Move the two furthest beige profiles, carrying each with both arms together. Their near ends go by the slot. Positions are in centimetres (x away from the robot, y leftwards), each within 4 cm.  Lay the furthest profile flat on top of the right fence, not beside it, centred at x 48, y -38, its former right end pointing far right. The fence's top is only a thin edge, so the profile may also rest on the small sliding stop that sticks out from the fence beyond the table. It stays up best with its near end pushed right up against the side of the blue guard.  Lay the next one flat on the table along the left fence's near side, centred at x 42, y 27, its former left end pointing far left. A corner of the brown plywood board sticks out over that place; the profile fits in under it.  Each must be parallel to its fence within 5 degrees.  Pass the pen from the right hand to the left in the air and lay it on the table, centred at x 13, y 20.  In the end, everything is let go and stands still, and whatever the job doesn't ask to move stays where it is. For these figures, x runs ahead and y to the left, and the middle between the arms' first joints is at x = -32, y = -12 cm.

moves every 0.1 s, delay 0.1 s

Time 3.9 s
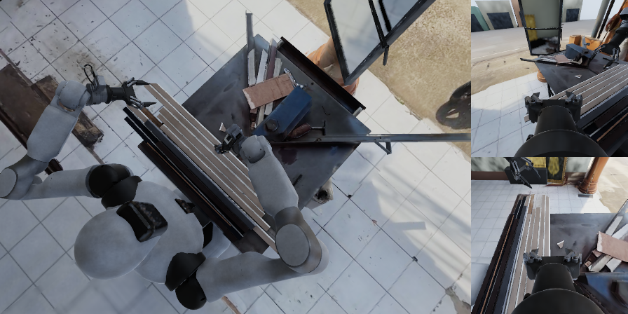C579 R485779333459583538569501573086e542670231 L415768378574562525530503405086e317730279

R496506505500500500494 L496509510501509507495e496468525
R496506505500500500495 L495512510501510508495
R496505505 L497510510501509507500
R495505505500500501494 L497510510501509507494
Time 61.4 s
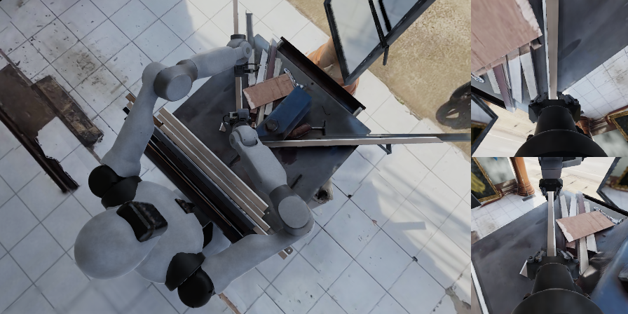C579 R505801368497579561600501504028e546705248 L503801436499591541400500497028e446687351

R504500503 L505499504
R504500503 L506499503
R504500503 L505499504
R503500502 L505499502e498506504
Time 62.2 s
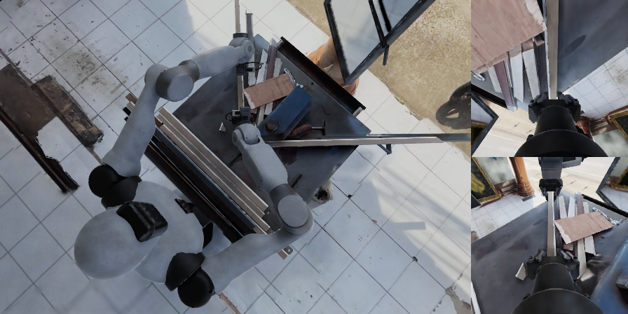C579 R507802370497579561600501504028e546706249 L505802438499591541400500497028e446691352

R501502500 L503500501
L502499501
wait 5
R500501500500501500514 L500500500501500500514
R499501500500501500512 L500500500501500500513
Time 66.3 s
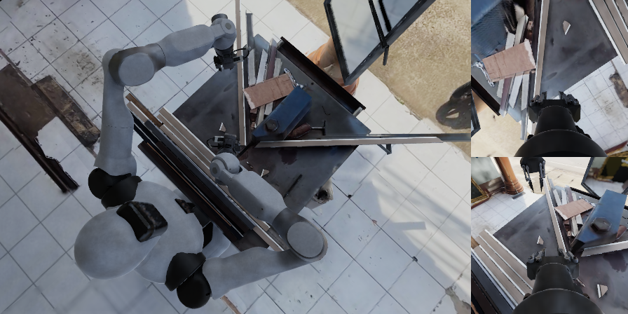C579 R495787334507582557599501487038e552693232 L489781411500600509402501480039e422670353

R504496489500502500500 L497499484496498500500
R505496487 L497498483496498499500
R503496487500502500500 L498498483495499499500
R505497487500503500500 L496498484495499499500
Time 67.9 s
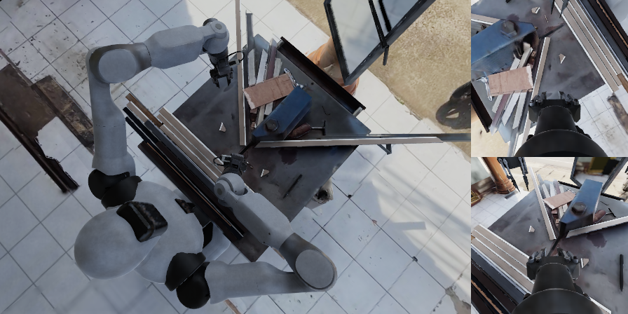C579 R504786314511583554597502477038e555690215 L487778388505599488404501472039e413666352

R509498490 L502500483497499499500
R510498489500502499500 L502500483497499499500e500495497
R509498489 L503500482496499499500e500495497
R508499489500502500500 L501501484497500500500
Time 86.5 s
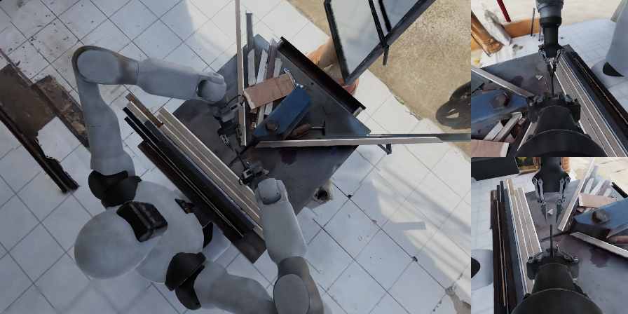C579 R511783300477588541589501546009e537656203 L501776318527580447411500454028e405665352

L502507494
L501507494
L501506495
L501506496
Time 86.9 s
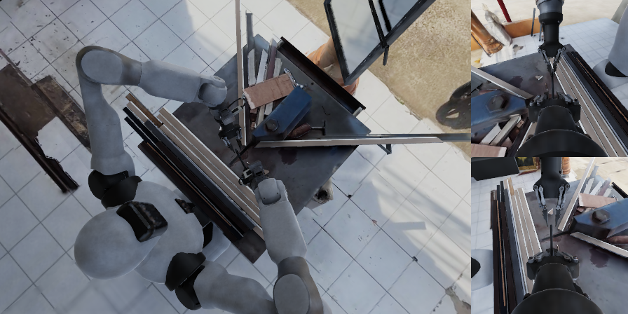C579 R511783300477588541589501546009e537656203 L503778316527581447411500454027e406666352

L501505496
L500505496
L500505496
L500505497
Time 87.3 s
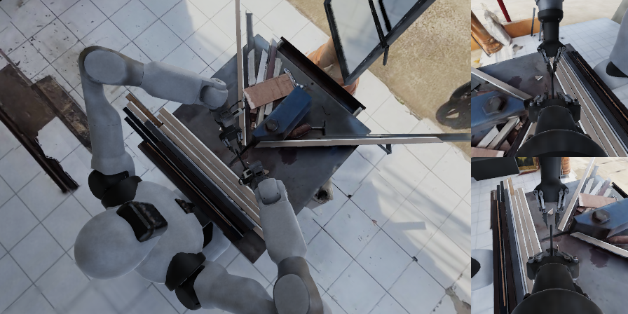C579 R511783300477588541589501546009e537656203 L503780315528580447411500454027e408666353

L500504497
L501504497
L501504497
L501504497
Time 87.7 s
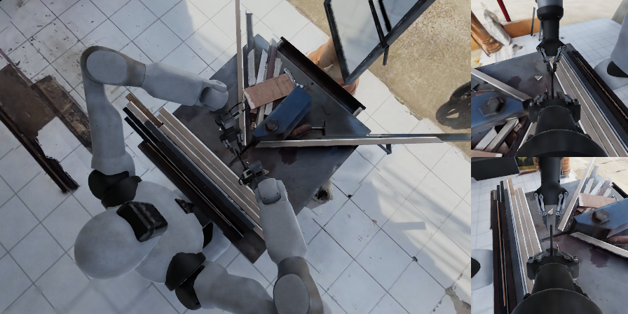C579 R511783300477588541589501546009e537656203 L503781314527580447411500454027e409667353

L501505497
L501505497
L500505497
L500504497
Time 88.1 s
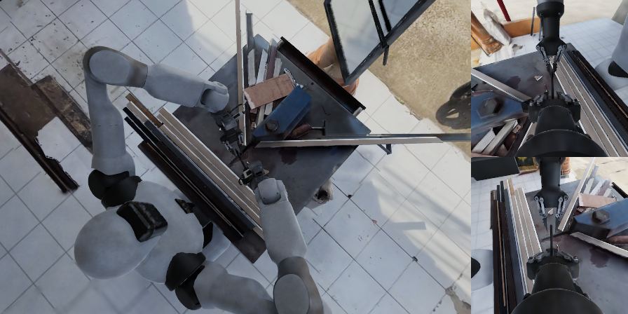C579 R511783300477588541589501546009e537656203 L504783313528581447411500454027e410667353

L500502498500500501474
L500501499500500501474
L500500500500500500484
L500500500500500500492
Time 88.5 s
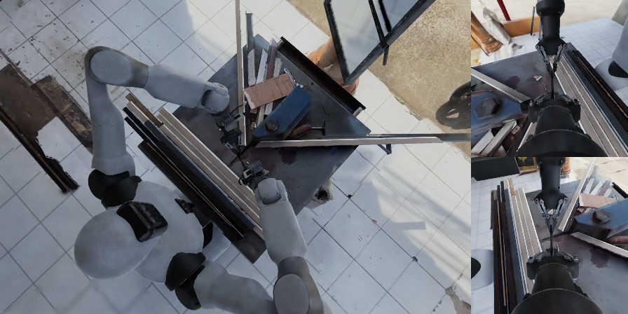C579 R511783300477588541589501546009e537656203 L504783313527581447411500454009e410667353

L500500500500500500492
L500500500500500500492
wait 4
R500500500500500500521
R500500500500500500521
R500500500500500500518
R499500500500500500506
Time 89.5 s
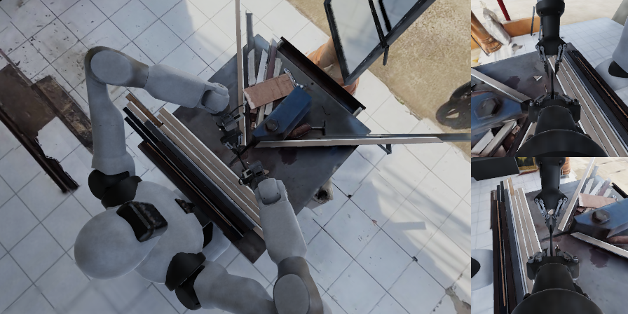C579 R511783300477588541589501546028e537656203 L504783313527581447411500454009e410667353

hold
hold
hold
R500498498500500500510 L497501505
R500496497500500500510 L494502510
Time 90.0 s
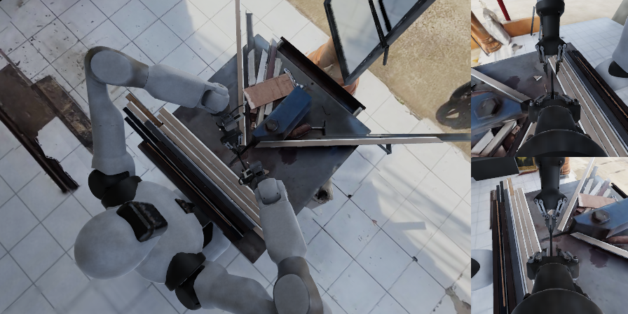C579 R511783301478588542589501546032e537656202 L503783313527581447411500454009e410668353

R501495497499500500507 L493502514
R501496496 L494502515
R501495497 L494502516501498500492
R502495496 L493502516
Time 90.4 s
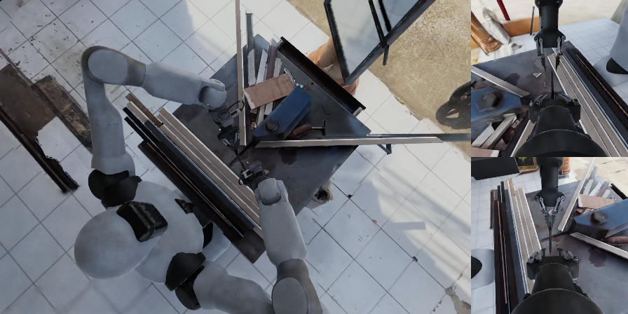C579 R511780300478588541589501546038e536655200 L500784319527581448412499453009e407668354

R501495496 L493501515
R501496496 L494502514
R500497496 L496501511
R501497496500500501511 L495501511500499500492
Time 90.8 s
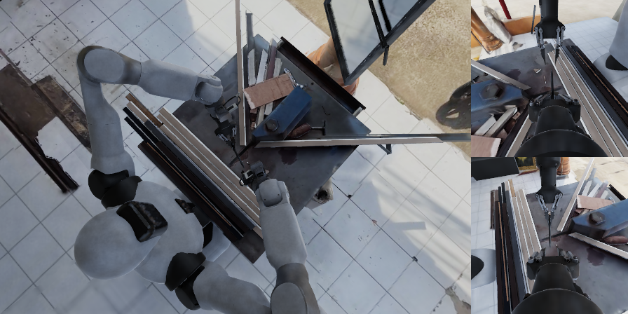C579 R512778299478588542589501546040e535654198 L497785323527581448412499453009e403669355

R501497496500500501511 L494501513
R501496496500500500508 L493502516500498500492
R501495496e494494497 L494502516
R501496495e493494497 L494502515
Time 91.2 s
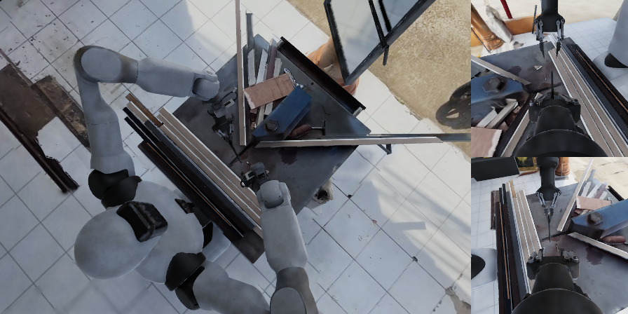C579 R512776298478588542589501546048e534654196 L495786327528581448413499452009e401670355

R501496496 L494502515
R500496496 L493502515501499499492
R500496496 L493502515501498499492
R500497496 L495501511
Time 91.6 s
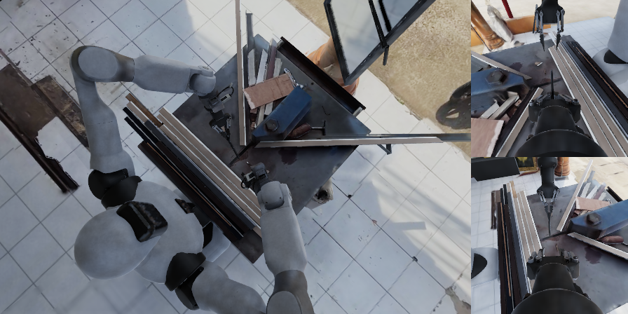C579 R513774297478588542589500546048e533652195 L492786332529581449413500451009e398671356

R501497496499500500511 L495501511
R501496496499500500511 L494501513e498499499
R501496496500500501508 L493502516500499500492e498499499
R501496496 L493502516
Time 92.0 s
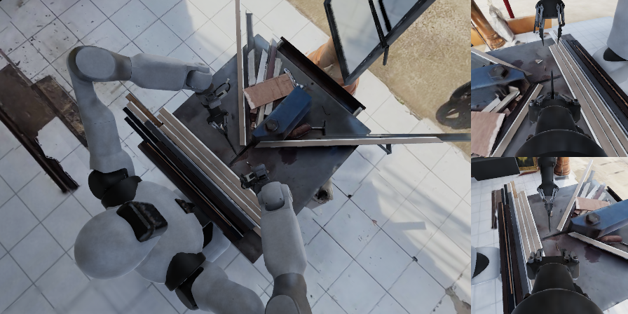C579 R513773296478588541589501546059e531651193 L489787336529581449413500450009e396672356

R502496496e493494498 L493502515500498500492
R501495497e491492499 L493502515
R502495496 L493502515
R501495496 L494502516
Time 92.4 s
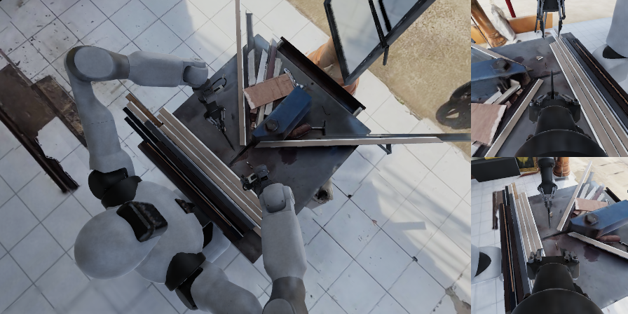C579 R514770295477588542589501546059e530650192 L486787342530580449414500449009e394672356

R501497497 L495502512
R500500498 L494502511501498500492
R500501498 L493502512
R500501498 L493502514
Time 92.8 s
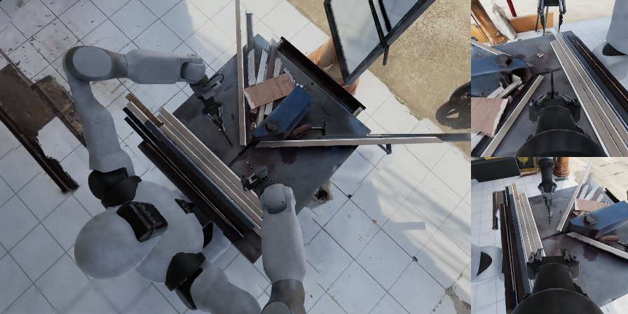C579 R514769295477588542589501546059e529649191 L484788346531581449415500448009e392673356

R500501498 L493502515
Re496496503 L493502516500499501492
Re496496503 L492503515
L493502515500498500492
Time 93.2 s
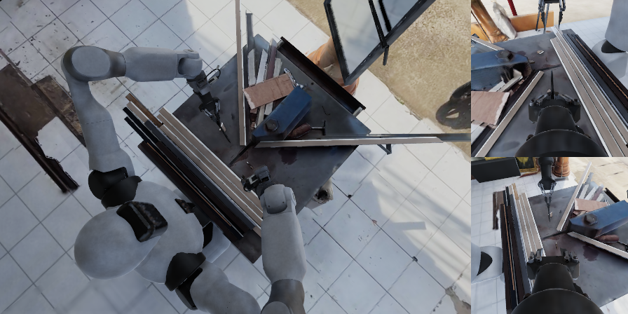C579 R514770294477588542589501546059e528649191 L481789352531581450415499447009e391675357

L492503515
L494502512
L495502511
L493502513
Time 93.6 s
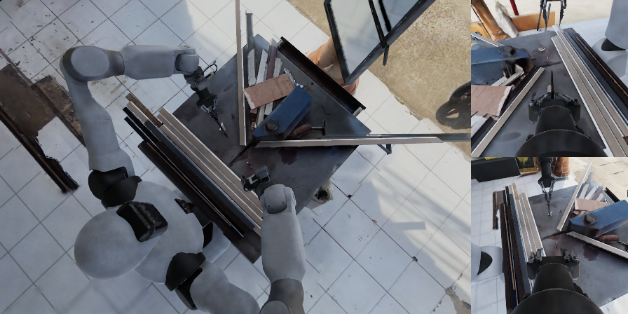C579 R514770294477588541589501546059e528648191 L479789355531581450415500447009e389676357

L492503515500498500492
L492503515
L492503514
L492503515
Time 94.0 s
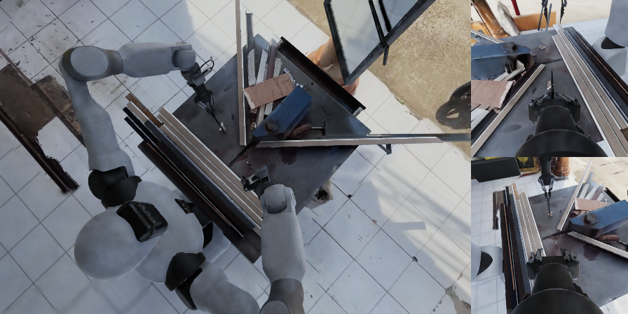C579 R514770294477588541589501546059e528648192 L475790361532580450416499446009e388677358

L492503516501499500492
L492502516
L494502511
L494502511500498500492
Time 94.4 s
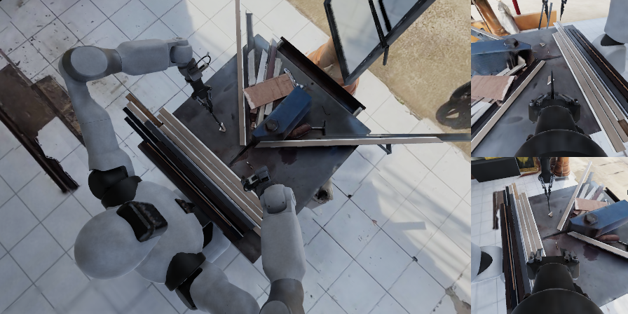C579 R514770294477588541589501546059e528648192 L473791365533581451417500445009e387679358

L493503512
L492504515e502501501
L492503515
L492503515
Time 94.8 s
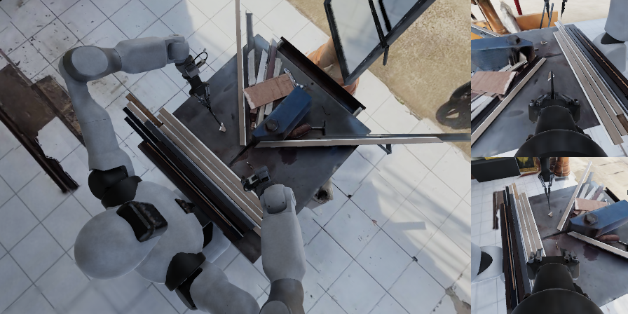C579 R514770294477588541589501546059e528648192 L470792370533580451417500444009e387680358

L493503515501499500492
L492503515
L491503514500498501492
L495503510
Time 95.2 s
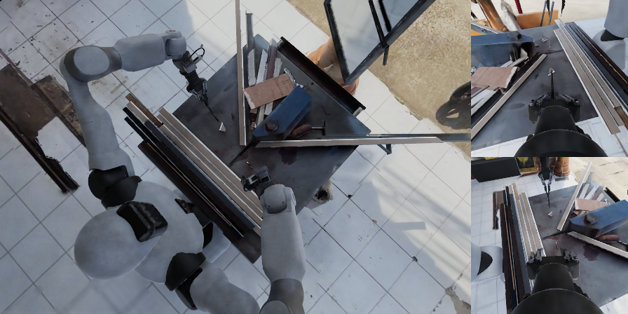C579 R514770294477588541589501546059e528648192 L467793375533581451418500443009e387681359

L496505508
L496507507
L496508508
L496507507e496510503
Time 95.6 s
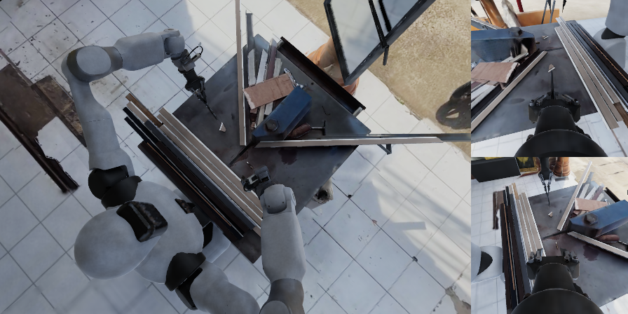C579 R514770294477588541589501546059e528648192 L465795377533581451418499443009e387683360

L497506507e495510503
L498505506
L498505506
L497505505
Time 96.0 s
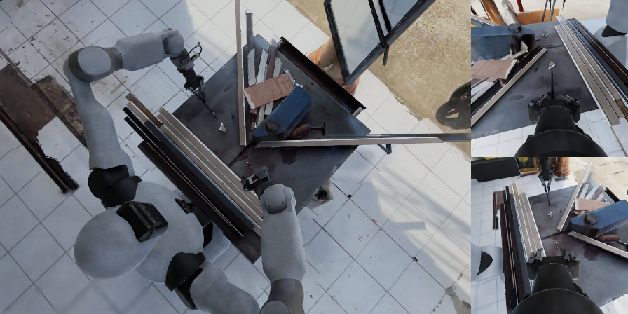C579 R514770294477588541589501546059e528648192 L464797379533581451418499443009e387685361

L498504505
L498503505
L498503505e495507501
L499503504e495507501
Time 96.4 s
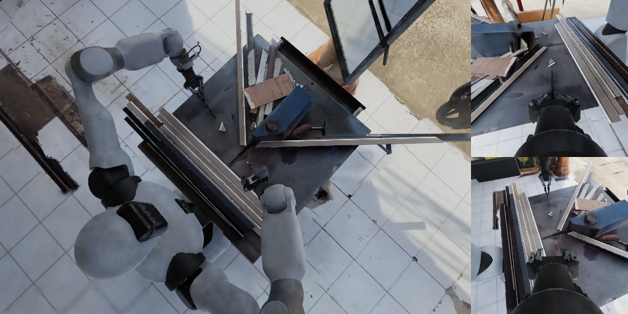C579 R514770294477588541589501546059e528648192 L463799380533581451418499443009e387687361

L499503504
L499503504
L499503504
L499503502
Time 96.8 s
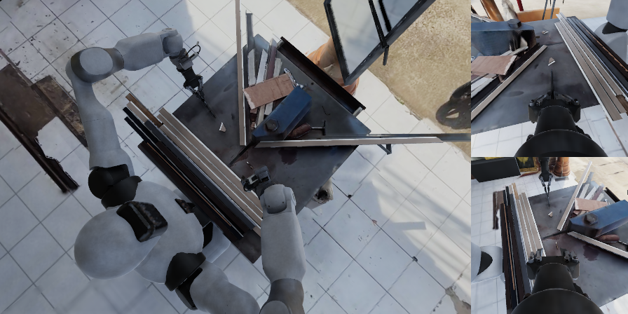C579 R514770294477588541589501546059e528648192 L462800382533581451418499442009e386689362

L500504501
L501504501
L500504501e496506501
L501503502e495507501
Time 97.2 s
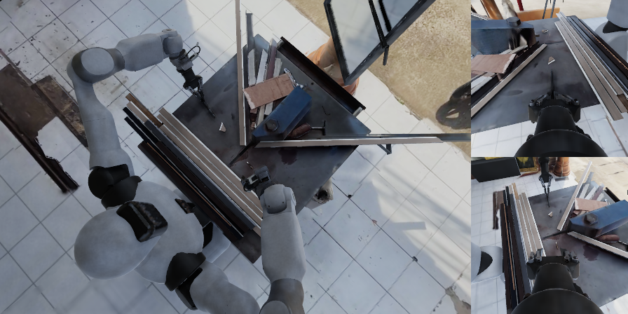C579 R514770294477588541589501546059e528648192 L462802381533581451418499443009e386690362

L501503502
L500502501
L500500501
hold
